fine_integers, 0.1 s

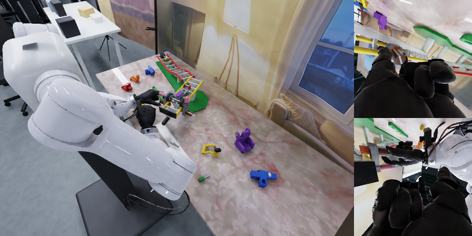R 246 60 154, -13 92 -36, -66 -35 -66, 38, tips -21 -126 181, -18 -177 185, -18 -134 104, -4 -136 98, 14 -135 95. L 391 74 114, 33 -94 0, 91 32 26, 31, tips 7 132 196, 9 174 184, 1 131 108, 14 131 99, 30 132 94. Camera 39 -550 773, 39 54 -75, 81 -59 0
24632,6023,15383,-18900,6233,6024,3844,-2088,-12638,18135,-1750,-17694,18515,-1781,-13412,10425,-412,-13609,9795,1353,-13457,9515,39050,7376,11351,11074,11897,-7573,3107,712,13235,19572,888,17446,18368,89,13061,10816,1398,13070,9860,3017,13170,9403

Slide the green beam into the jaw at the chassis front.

24621,6029,15381,-18895,6247,6014,4104,-2077,-12630,18138,-1728,-17665,18502,-1781,-13412,10425,-412,-13610,9794,1361,-13458,9526,38887,8350,11378,11073,11925,-7439,3744,600,13120,19621,817,17550,18418,88,13061,10816,1398,13070,9860,3017,13170,9403
